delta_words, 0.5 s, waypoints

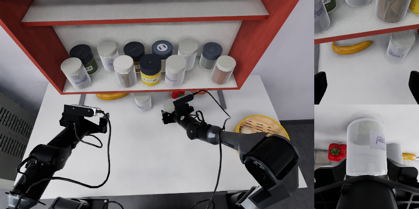R 55 717 398, -36 59 72, -90 -1 -44, 77. L -234 553 288, 15 56 81, 98 0 -18, 98. Camera 803, -1 86 51, 100 1 0

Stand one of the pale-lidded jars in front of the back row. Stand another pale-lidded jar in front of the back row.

R up 17 away 2 tipaway 2 tipleft 1 close 40 L right 1 tipaway 0 open 1
